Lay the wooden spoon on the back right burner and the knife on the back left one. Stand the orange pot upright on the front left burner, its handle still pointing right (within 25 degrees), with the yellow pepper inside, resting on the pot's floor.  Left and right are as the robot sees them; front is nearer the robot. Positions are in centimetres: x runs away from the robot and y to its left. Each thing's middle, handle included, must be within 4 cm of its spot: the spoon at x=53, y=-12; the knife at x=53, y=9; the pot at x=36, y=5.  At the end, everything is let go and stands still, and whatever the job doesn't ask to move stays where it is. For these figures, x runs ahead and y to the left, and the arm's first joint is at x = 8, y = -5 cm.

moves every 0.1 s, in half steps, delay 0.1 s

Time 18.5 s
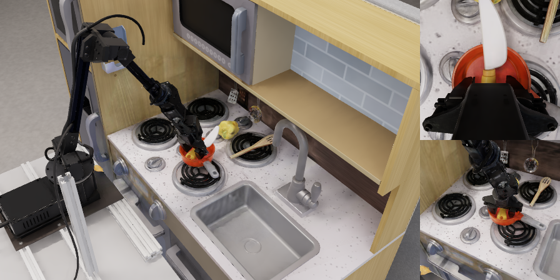C541 R489701470522594526428498570039

R504500502499500498494
R501498502500500500489
R501500502500500500489
R500500500500500500489
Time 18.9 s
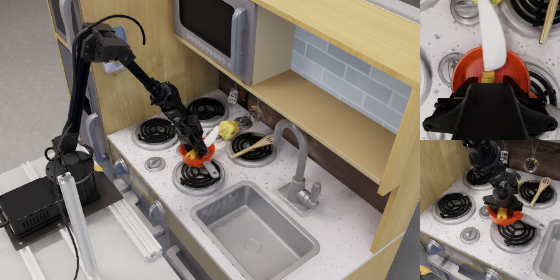C541 R489701470523594526429498570029

R500500500500500500489
R500500500500500500489
R500500500500500500494
R500500500500500500494
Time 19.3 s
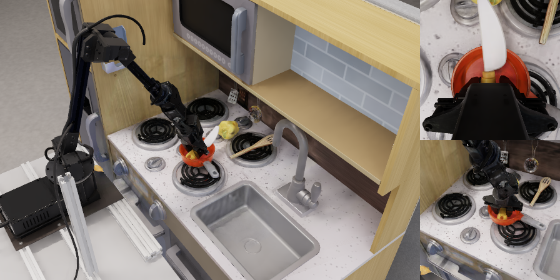C541 R489701470523594526429498570023

R498484501500500500494
R498468501500500500504
R500450500
R501434502
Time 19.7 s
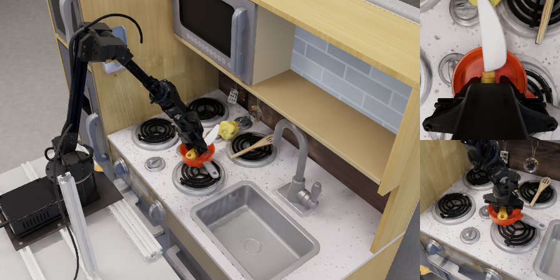C541 R489698470523594524429499570023

R504440502
R504450502
R500474500
R501486502
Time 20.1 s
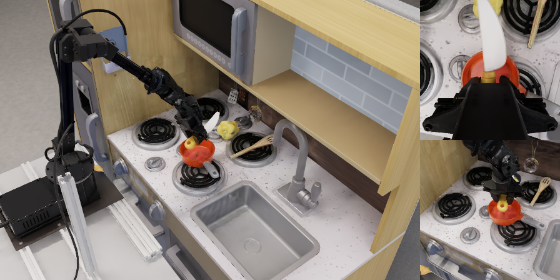C541 R490689470524594525429499570023

R500496500
hold
hold
R498500514498500501490
R500500528
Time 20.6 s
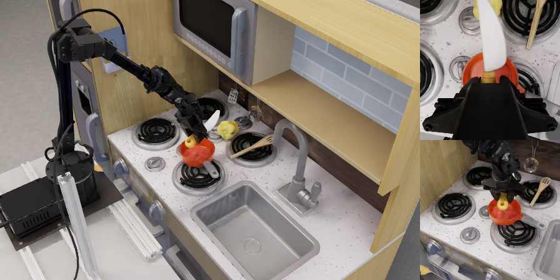C541 R490688470524594525429499571023

R496508557500496500490
R491518576500494503490
R490522597498492501490
R489524606498492501490
